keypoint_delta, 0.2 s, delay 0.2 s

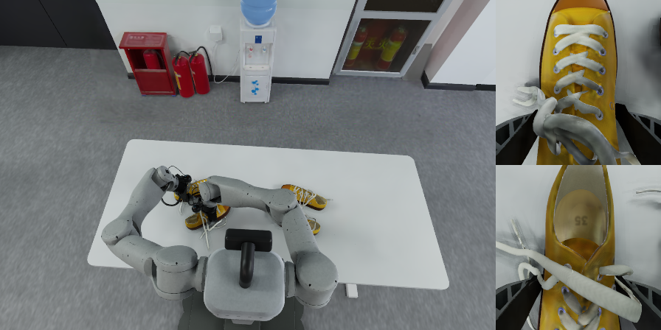R -183 1300 488, -21 97 -12, -47 0 88, 75. L -258 1303 626, 43 89 18, 40 0 -92, 76. Camera 1321, 1 86 52, 100 -2 0

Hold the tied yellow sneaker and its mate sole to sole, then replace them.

R502501500481501535519501464 L500500500484500537515500463
